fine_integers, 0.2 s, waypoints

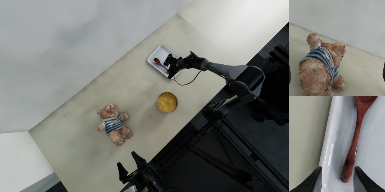R 394 -286 75, 33 5 -94, 27 -96 4, 32. L 186 273 217, 98 -11 -13, -5 -91 42, 99. Camera 259 83 826, 16 -15 -98, -69 -73 0
39428,-28551,7521,-30625,-4249,-5321,3241,18584,27299,21700,21000,3449,17903,9940

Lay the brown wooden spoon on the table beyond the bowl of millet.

41045,-29420,7419,-30628,-2668,-5749,3322,18587,27296,21700,20995,3454,17899,9940
